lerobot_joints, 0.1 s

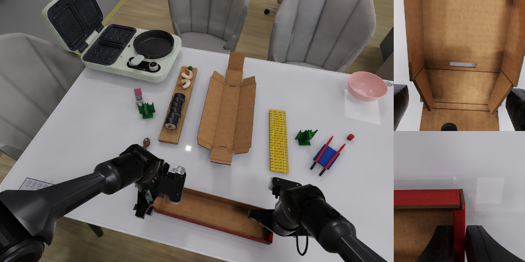R joints 26 100 -60 -2 52 30, 284 -159 25, 1 0 -100, -4 -100 0, 9. L joints -24 104 -62 -1 51 69, 301 161 33, 2 0 -100, -100 4 -2, 83. Camera 105 -3 695, 54 12 -83, 22 -97 0
{"right_j1.pos": 25.6, "right_j2.pos": 100.3, "right_j3.pos": -60.2, "right_j4.pos": -2.5, "right_j5.pos": 52.1, "right_j6.pos": 30.4, "right_grip.pos": 10, "left_j1.pos": -23.8, "left_j2.pos": 103.7, "left_j3.pos": -62.0, "left_j4.pos": -1.2, "left_j5.pos": 51.3, "left_j6.pos": 68.8, "left_grip.pos": 99}

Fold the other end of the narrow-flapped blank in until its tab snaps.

{"right_j1.pos": 25.6, "right_j2.pos": 100.3, "right_j3.pos": -60.2, "right_j4.pos": -2.5, "right_j5.pos": 52.1, "right_j6.pos": 30.4, "right_grip.pos": 0, "left_j1.pos": -23.8, "left_j2.pos": 103.9, "left_j3.pos": -61.6, "left_j4.pos": -1.1, "left_j5.pos": 51.2, "left_j6.pos": 68.5, "left_grip.pos": 100}
